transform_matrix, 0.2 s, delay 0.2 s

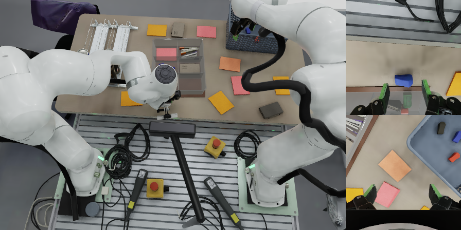R 530 -268 191, 0 0 -100, 63 -78 0, 88. L 263 62 33, 22 3 -98, -17 99 0, 59. Camera -281 -1 1082, 41 2 -91, 6 -100 1
right matrix: 0.780 0.626 0.003 0.530 0.626 -0.780 -0.002 -0.268 0.001 0.004 -1.000 0.191; gripper: 0.088
left matrix: -0.961 -0.172 0.218 0.263 -0.169 0.985 0.033 0.062 -0.220 -0.005 -0.975 0.033; gripper: 0.059

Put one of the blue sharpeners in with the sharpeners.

right matrix: 0.780 0.625 0.003 0.530 0.625 -0.780 -0.002 -0.268 0.001 0.003 -1.000 0.191
left matrix: -0.961 -0.172 0.218 0.267 -0.170 0.985 0.030 0.061 -0.220 -0.008 -0.976 0.015; gripper: 0.058
